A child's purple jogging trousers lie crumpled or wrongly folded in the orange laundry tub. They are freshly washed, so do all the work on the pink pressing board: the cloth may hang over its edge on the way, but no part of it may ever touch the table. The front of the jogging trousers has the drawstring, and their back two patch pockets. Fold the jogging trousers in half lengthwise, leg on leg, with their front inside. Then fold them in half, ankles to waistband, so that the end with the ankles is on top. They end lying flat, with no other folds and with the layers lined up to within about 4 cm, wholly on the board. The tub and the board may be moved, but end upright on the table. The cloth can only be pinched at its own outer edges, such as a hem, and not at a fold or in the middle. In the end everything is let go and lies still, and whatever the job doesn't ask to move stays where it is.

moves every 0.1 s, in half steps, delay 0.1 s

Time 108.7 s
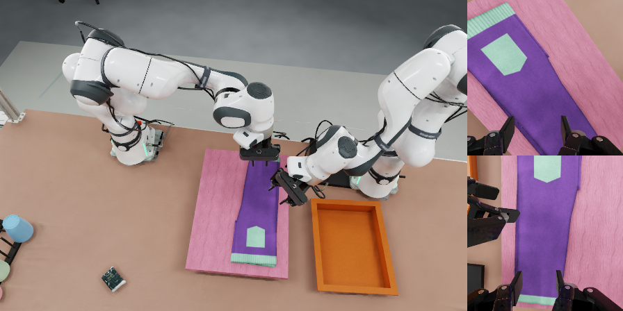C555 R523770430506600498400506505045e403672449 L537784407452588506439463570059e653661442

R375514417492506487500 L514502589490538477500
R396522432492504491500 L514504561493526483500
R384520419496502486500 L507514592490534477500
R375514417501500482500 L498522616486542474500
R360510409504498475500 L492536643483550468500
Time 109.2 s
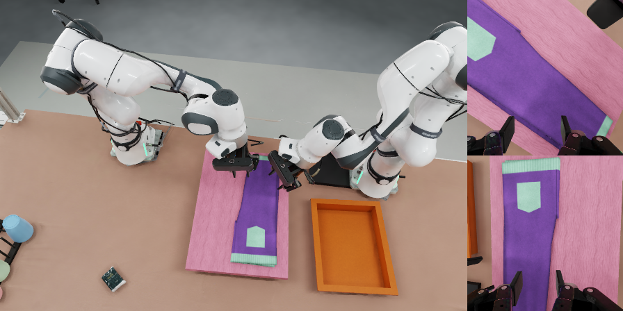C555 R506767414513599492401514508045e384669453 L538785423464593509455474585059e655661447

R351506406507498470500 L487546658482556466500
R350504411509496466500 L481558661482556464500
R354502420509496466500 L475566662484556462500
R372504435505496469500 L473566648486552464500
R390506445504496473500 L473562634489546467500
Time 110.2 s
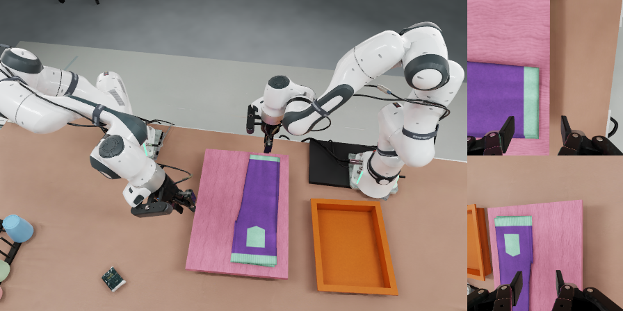C555 R465761379542590496410543510045e337690449 L534798471497600501510499600059e631663449

R498530525499498506500 L499506496497498494500
R498530523499498506500 L501504494497498494500
R498530523499498506500 L503504493497498494500
R497526519497498507500 L499504496497496494500
R495520509 L498506498
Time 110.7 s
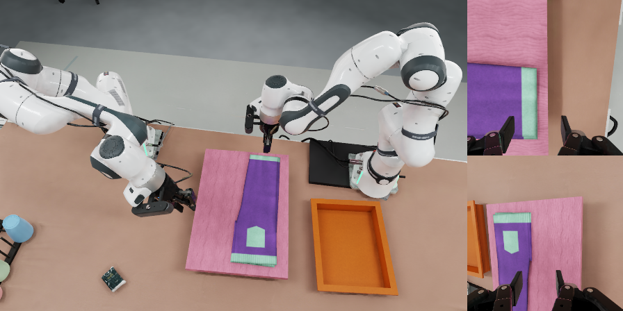C555 R465762382542591498410542509045e336690450 L534799471499600500510500599059e629663448

R493512497497502505500 L496506499
R491506491497502505500 L498506500
R492502489 L500504498
R497500492
R501498496
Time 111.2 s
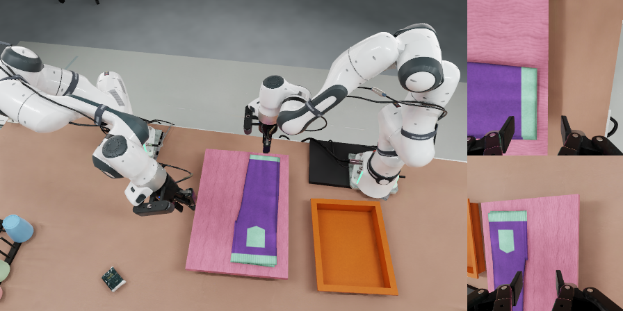C555 R464765383540591497409540509045e337689451 L534800471501600500509500600059e627664448

R502496498 L500496498
R502496498
R502496498
R502496498
R502496498
R502496498
R502496498
hold
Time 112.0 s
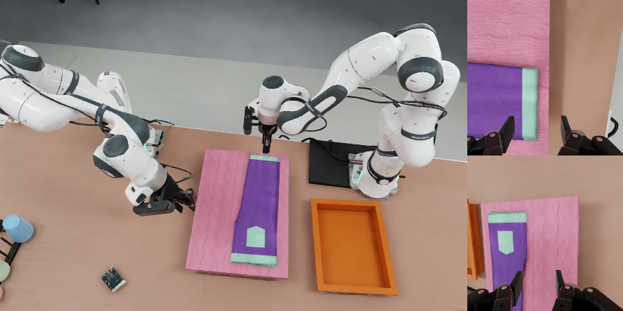C555 R464765382540592496409540509045e337688451 L533800471501600500509500600059e627664448

hold
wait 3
L501510496
L501522494
L502540489
L502560486
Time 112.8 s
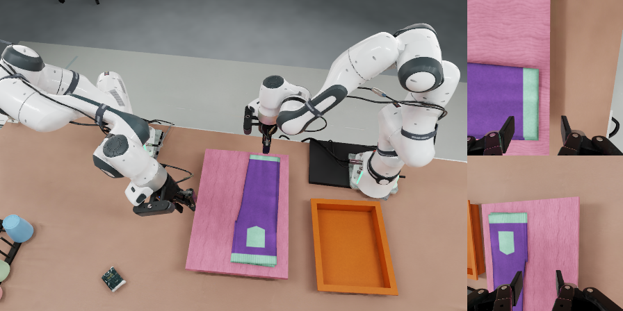C555 R464764382540592496409540508045e338688451 L533800470501600499509501600059e627664447

L498568486
L496574488
L495566493
L493556497
L494540501
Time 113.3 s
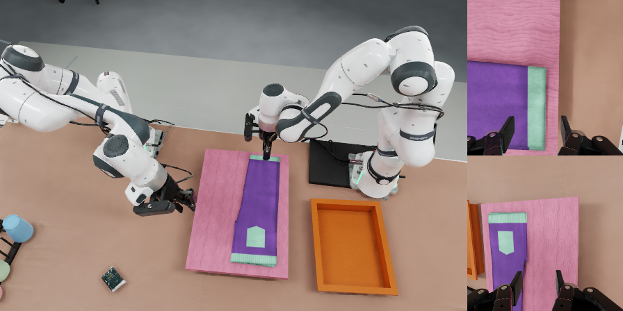C555 R464764382540592496409540508045e338688451 L534808468501600498510502600059e622665446

L494526503
L494518503
L492514503
L492514503
L494514503
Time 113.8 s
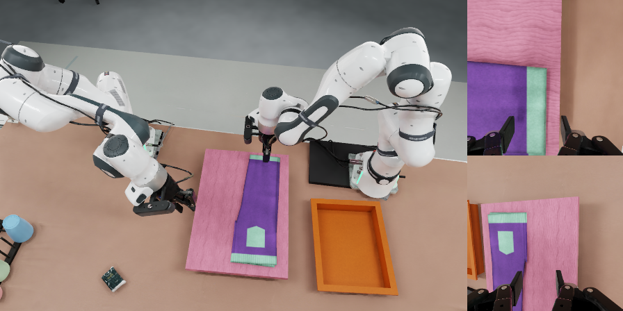C555 R464764382540592496409540508045e338688451 L534810467501600499510501600059e620666445

L496514503
L498514500
L500510500
L500506500
hold
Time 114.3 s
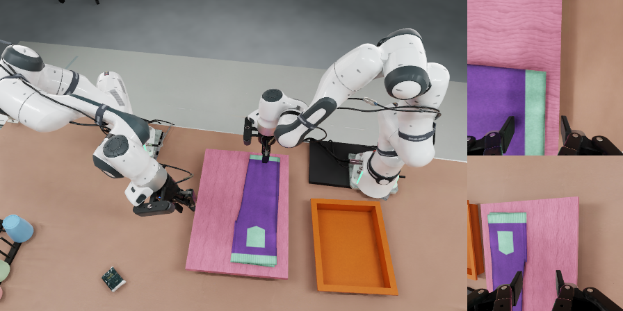C555 R464765382540592496409540508045e338688451 L533812468501600500509500600059e618667445

hold
L500494500
L500494500
L500494500
L500494500
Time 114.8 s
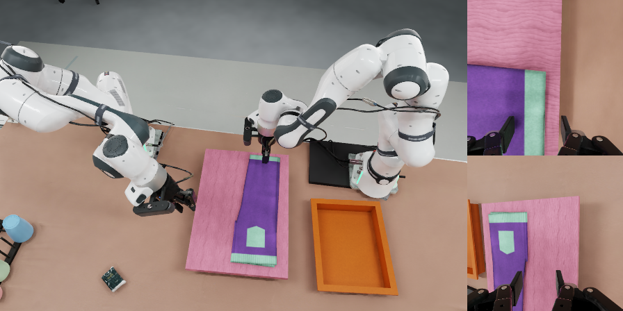C555 R464764382540592497409540508045e337689450 L533813468501600500509500600059e618667444

L500494500
L500494500
L500494500
L500496500500500500460
L500496500500500500460
L502498500500500500460
L502498500500500500460
L502500500500500500472
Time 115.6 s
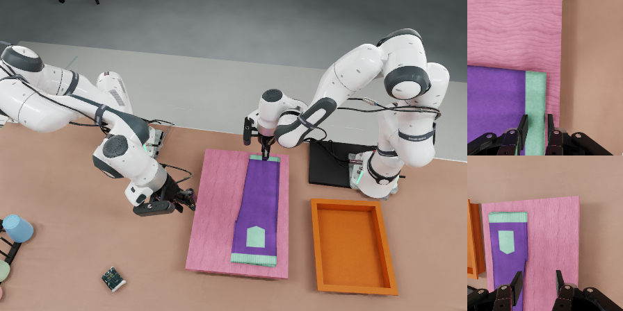C555 R464764382540592497409540508045e337689450 L533812468500600500509500600022e618667445

L504500499500500500483
L504502499500500500487
L504502499500500500487
L504502499500500500487
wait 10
L498480502494500501490
L498462500488500502490
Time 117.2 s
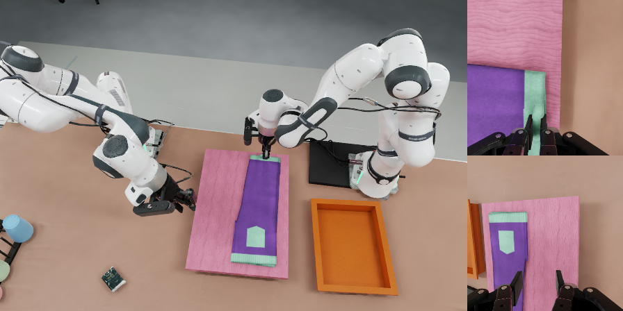C555 R464764382540592497409540508045e337689450 L533812468500600500509500600012e619666445

L500424498474500502490
L501390496462502504490
L495362485454502505490
L491346471450502506490
L488348449458500505490
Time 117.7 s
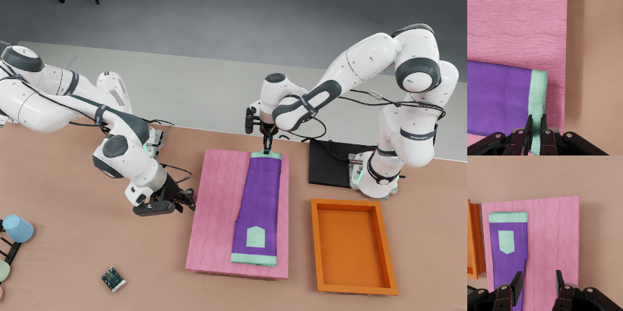C555 R464764382540592497409540508045e337689450 L534799466498598482510518598012e628664448

L485356433468500503490
L483370418482500501490
L481378408492502499490
L479392394512504496490
L480402386527504492490
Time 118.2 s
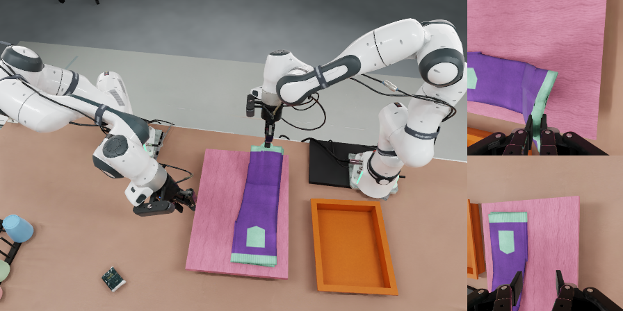C555 R464764382540592497409540508045e337689450 L532774453494594466508534594012e642662450

L483414383543504489490
L481420383553504488490
L479436384561504488490
L475450384569506489490
L469466383573506488490
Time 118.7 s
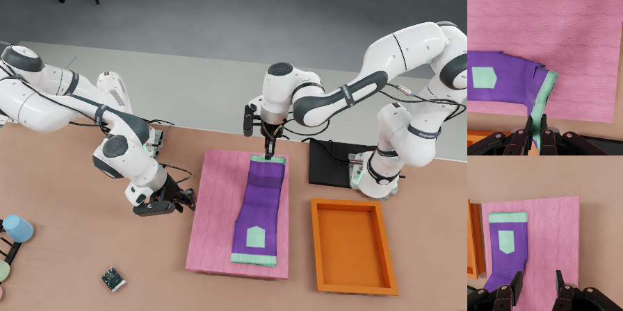C555 R464764382540592497409540508045e337689450 L530759429498600491508509599012e647661446

L461478381575506488490
L450500376575506488490
L442516376577508488490
L437532372575508490490
L436542368573508490490
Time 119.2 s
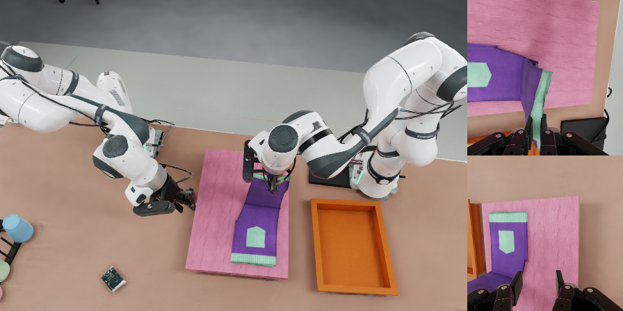C555 R464764382540592497409540508045e337689450 L531754405503594535507465593012e633664434

L437556370562510492490
L439566372552510496490
L440578380542510497490e367648349
L443582386536510500490e390662354
L449592395527508504490
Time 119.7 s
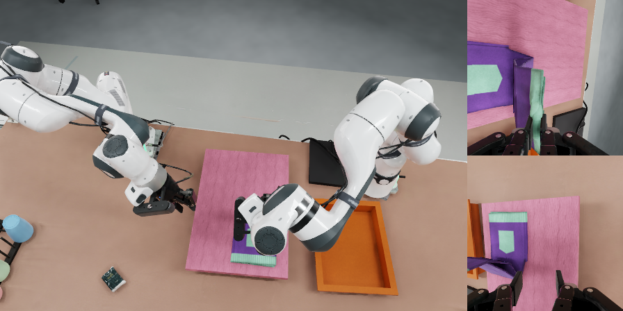C555 R464764382540592497409540508045e337689450 L526765380509577563504436577012e607680412

L452600400519508505490
L458612414513508506490
L460618425509508507490
L465614443509510507490
L469610456507510507490
